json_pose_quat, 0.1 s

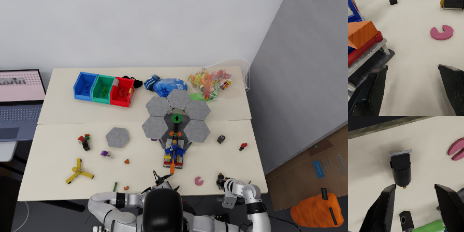R 189 -257 70, 33 19 -92, 12 96 24, 43. L 202 -38 42, 55 -76 -34, -83 -51 -20, 56. Camera -16 -21 1102, 47 -2 -88, -1 -100 1
{"right": {"position": [0.189, -0.257, 0.070], "rotation": [0.161, 0.077, 0.978, 0.108], "gripper": 0.043}, "left": {"position": [0.202, -0.038, 0.042], "rotation": [0.204, 0.685, -0.449, 0.536], "gripper": 0.056}}

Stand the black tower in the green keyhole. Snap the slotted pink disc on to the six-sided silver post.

{"right": {"position": [0.187, -0.260, 0.069], "rotation": [0.188, 0.059, 0.979, 0.059]}, "left": {"position": [0.198, -0.065, 0.031], "rotation": [0.199, 0.714, -0.439, 0.507], "gripper": 0.057}}
